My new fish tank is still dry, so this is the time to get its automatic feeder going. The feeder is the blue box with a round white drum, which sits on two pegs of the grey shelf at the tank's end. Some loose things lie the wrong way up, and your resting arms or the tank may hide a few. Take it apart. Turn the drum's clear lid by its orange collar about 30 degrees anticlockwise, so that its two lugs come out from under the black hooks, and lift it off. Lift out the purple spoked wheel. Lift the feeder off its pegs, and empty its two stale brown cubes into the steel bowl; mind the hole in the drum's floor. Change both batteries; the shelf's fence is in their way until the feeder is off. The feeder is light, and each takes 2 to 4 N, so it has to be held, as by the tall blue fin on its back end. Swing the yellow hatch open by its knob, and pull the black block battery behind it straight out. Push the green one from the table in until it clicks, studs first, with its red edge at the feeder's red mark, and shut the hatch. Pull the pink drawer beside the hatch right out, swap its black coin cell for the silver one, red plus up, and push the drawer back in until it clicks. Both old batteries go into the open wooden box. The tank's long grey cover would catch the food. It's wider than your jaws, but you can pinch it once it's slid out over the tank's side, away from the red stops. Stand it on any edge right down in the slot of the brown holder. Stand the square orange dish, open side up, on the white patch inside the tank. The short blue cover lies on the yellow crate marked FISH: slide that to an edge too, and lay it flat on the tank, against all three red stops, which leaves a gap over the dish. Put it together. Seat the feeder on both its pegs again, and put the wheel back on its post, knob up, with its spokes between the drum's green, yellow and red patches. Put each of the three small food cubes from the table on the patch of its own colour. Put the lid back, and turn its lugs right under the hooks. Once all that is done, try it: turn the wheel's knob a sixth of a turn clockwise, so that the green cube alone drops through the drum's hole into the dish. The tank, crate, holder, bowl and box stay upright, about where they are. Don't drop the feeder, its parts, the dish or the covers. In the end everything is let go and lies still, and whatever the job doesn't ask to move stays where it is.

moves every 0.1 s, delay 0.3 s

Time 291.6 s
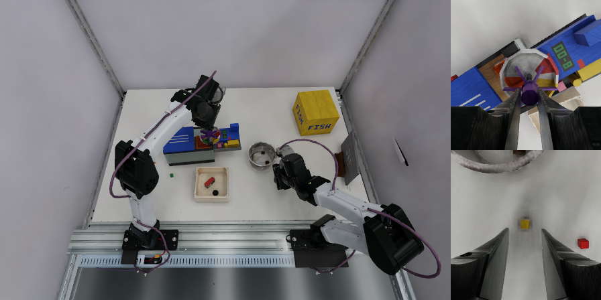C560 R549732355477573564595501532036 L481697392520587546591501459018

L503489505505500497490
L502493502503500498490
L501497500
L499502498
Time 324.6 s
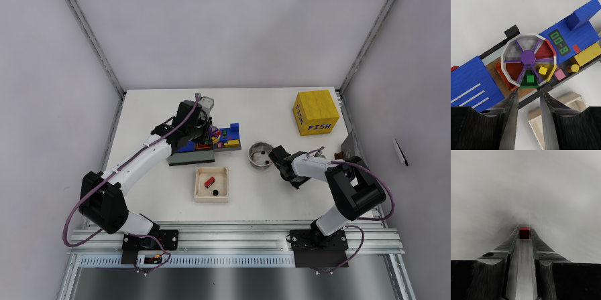C560 R574740355559575530543502410011 L477694383532566568590500457023

hold
hold
hold
R501490496498500500490 L491502501498501503500
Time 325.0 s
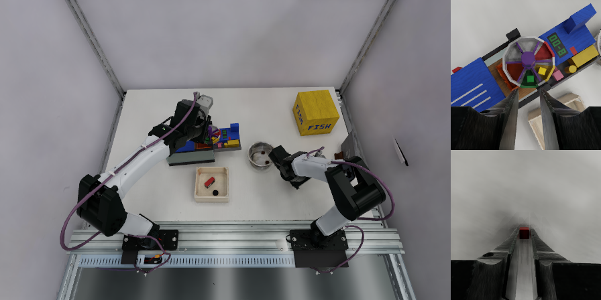C560 R574740355559575530543502410011 L477692383533565569590500457023

R503480491496499499490 L481503502496501505500
R493470494493495503490 L462502507495502508500
R482462499491490506490 L446503511494502511500
R459457510487479513490 L434507512493504512500
R443457514482469517490 L431510510493506512500
R432456516481460519490 L431519506493509509500
R426456517481454519490 L432525503493512507500
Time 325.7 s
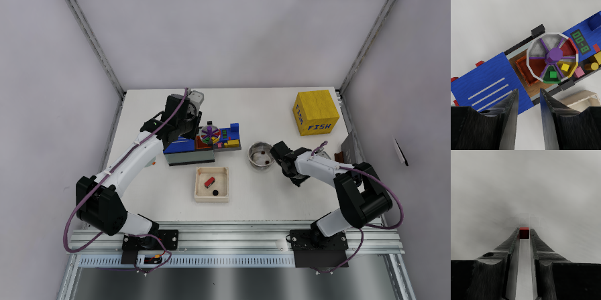C560 R571732355554578531547502412011 L465690387527567569592503461023

R426460515483450516490 L436534499494514503500
R427463514485448515490 L440542496496516501500
R430465515490446513490 L446555490498517497506
R431465516495445513490 L450561489501518495506
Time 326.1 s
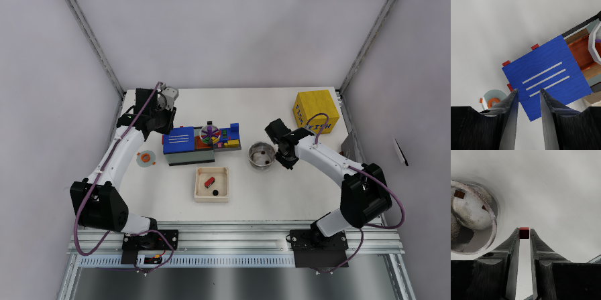C560 R552716364527589536573505432011 L440690390520571568592510463023

R433467517500445511490 L457561489506518493516
R434468517504445511490 L463559490511517491512
R435471519508445509490 L473554491512516492521
R437473520512445508490 L479550492512514492514
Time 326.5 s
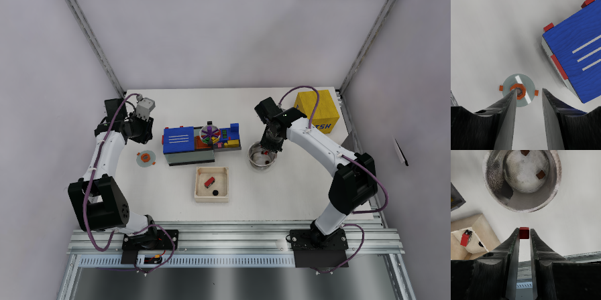C560 R533704372497593535595513472011 L418703386524573564591507458030

R438477522516446507490 L491541498510512494514
R438479523519447507490 L499537500507509496506
R438482526524448507490 L507530501504508496500
R437483529528449508490 L509525501503506496500
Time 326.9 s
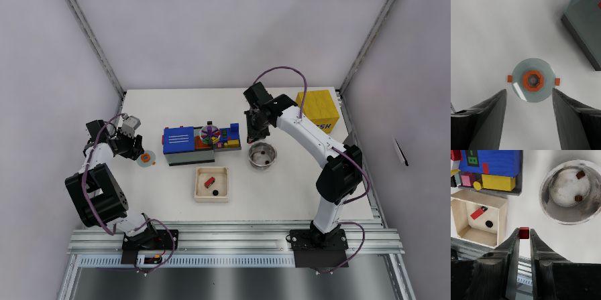C560 R514695379470589534594521527011 L404721382533567567588504453053

R438486529531450507490 L511522499501505496500
R437486530533452507490 L512521496500505496500
R445494527528462507490 L512518494499505495500
R453501522522471507490 L512516493499505495500
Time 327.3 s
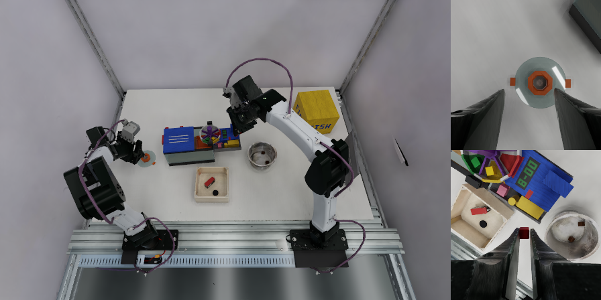C560 R502694385455583532575516564011 L403726383534565568587506451057

R465505515514481506490 L513515493499505495500
R473508510509488505490 L513514492499505495500
R479510504505492504490 L513514492498505495500
R481511501502494504490 L513514492498505495500
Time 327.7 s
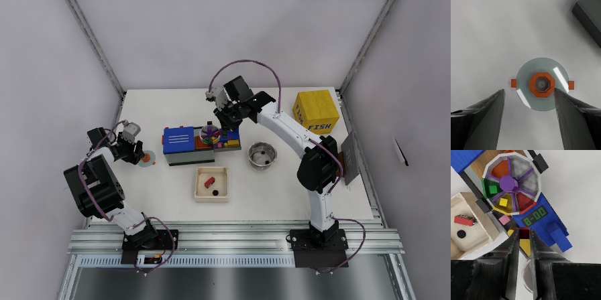C560 R491695392442575531548501587011 L403727384534565569587506451057

R482507500502495504490 L512512493498504495500
R482503500502495505490 L508507495499503497500
R483501500502495505490 L504502498
R483499500502495505490
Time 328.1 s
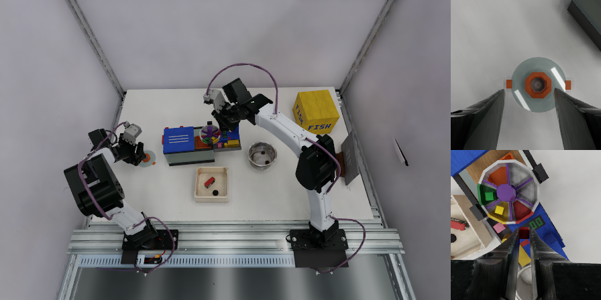C560 R490698393441574531546499589011 L405730383536565567586504450057

R483498500502495504490
R483498500502496504490
R485498500502496504490
R489497501501497503490
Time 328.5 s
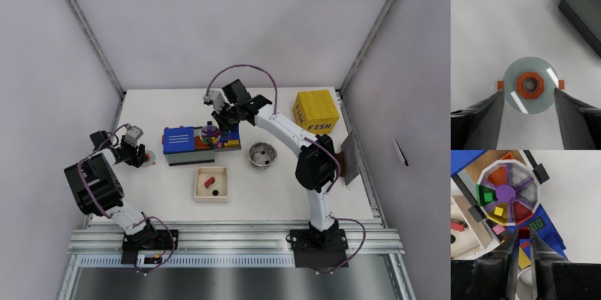C560 R490699393441574531545499589011 L406731382539564566585502448057

R494495502501499502490
R498496502
R499495502
R500496502
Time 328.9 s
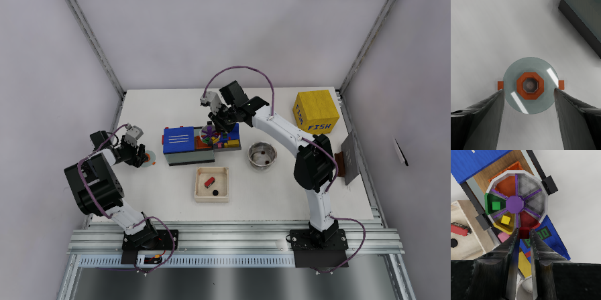C560 R486700392437572529542500591011 L406731382540564566585502447057

R500497501
hold
hold
hold
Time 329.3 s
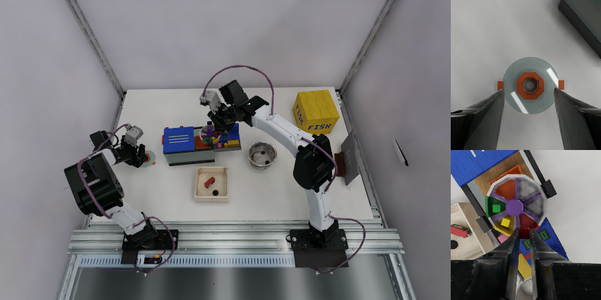C560 R485699393437572530542499591011 L407731382540564566585502447057

hold
R502501500
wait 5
R499504501501500500490
R497508501
R496509502501500501490
R496512502
R496515501
R496515501
R496514501
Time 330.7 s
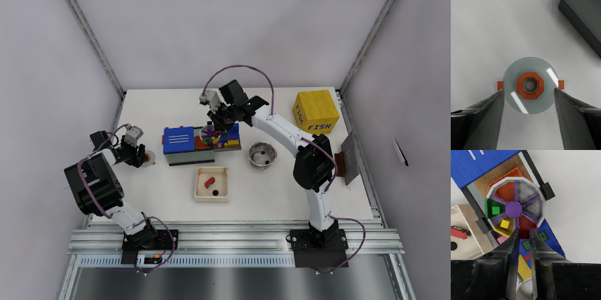C560 R485698393436571530542499591011 L407731382540564566585502447057

R496514501499500500490
R497513501
R498511500
R498508500
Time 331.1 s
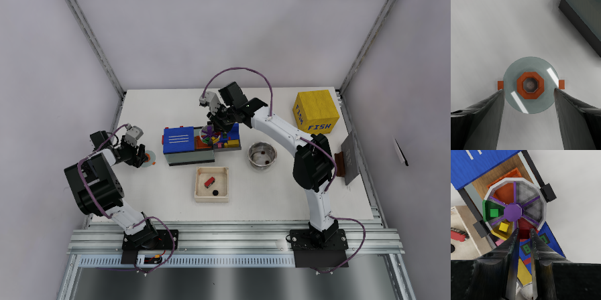C560 R484701393436571531542499591011 L406731382539564566585502448057

R498505500
R498505500
R498505500
R499505500
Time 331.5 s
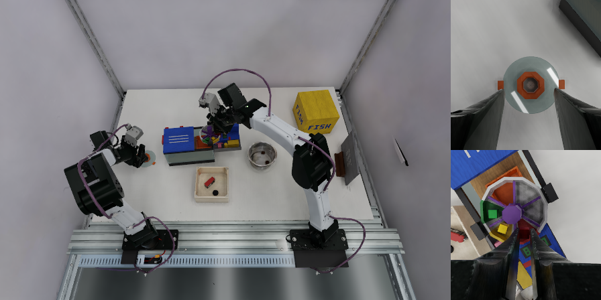C560 R484702394437571530542499591011 L406731382539564566585502448057

R499505499
R499504499
R499502499
hold
hold
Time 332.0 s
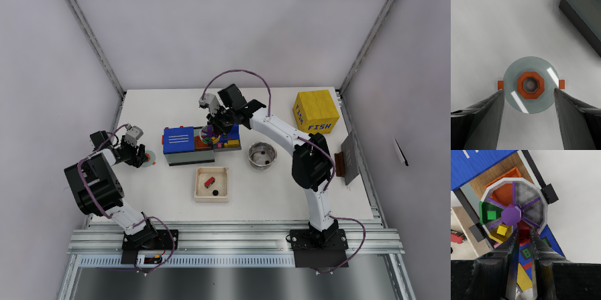C560 R484703394436571530542499591011 L406731382539564566585502448057

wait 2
R501500500500500500514
R501500500500500500514
R501500500500500500512
hold
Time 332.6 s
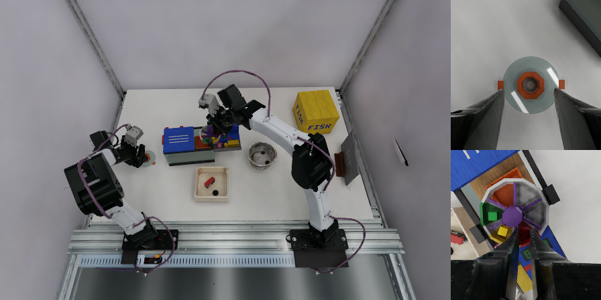C560 R484704394436571530542499591011 L406731382539564566585502448057

hold
hold
hold
hold
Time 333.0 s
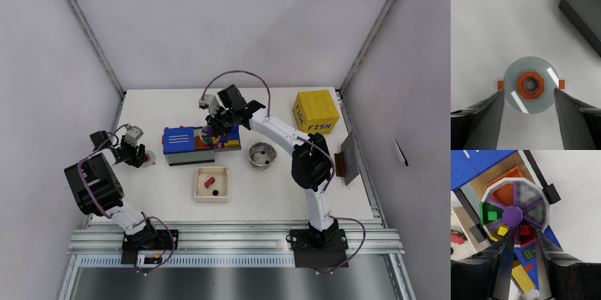C560 R484704393436571530542499591023 L406731382539564566585502448057

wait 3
R505491497499499499500
R509484493
R512476492
R512467492
R511462493
R510460495
R510462496503499502500
R509464497504499503500
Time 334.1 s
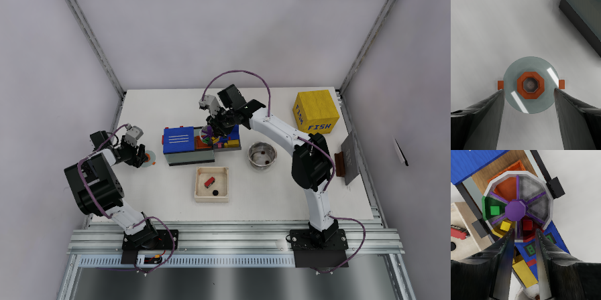C560 R485703392438574527542501591023 L406731382539564566585502448057

R508468497504499503500
R507471498503499502500
R507475498503499502500
R506477498503499502500
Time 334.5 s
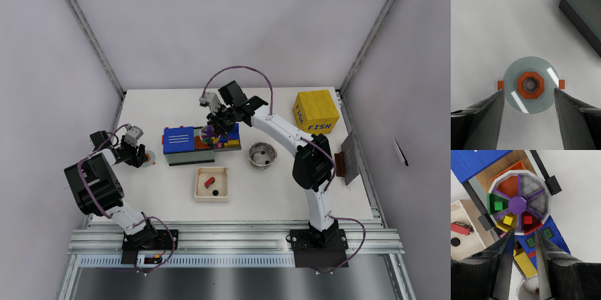C560 R486699391438573528542501591023 L406731382539564566585502448057

R506477499503499502500
R506477499503499502500
R505478499503499502500
R503482499503499502500
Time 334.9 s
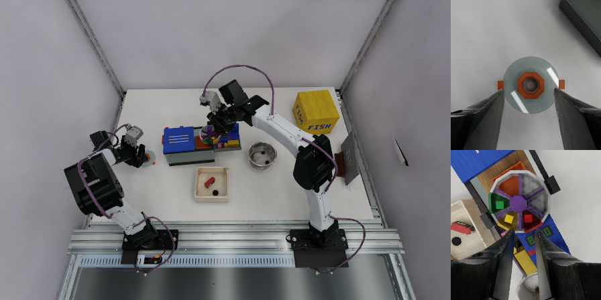C560 R486698391438573528542501591023 L406731382539564566585502448057

R501490499
hold
R499505500
R499507500
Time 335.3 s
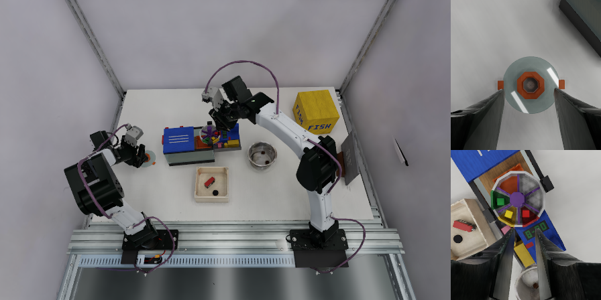C560 R488692391436571530542499591023 L406731382539564566585502448057

R499506501
R499506501
R499506501
R499506501
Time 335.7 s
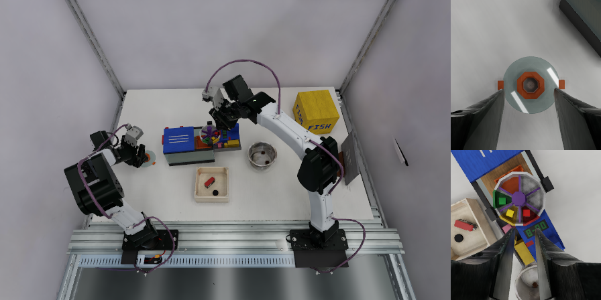C560 R488691391436570530541499591023 L406731382539564566585502448057

R499506501
R499506501
R499505501
R499505501 L501505504501500500500
R499505501 L501509506502500501500
R499504501 L501512508
L502515506
L502516504
L502515502
L502512501
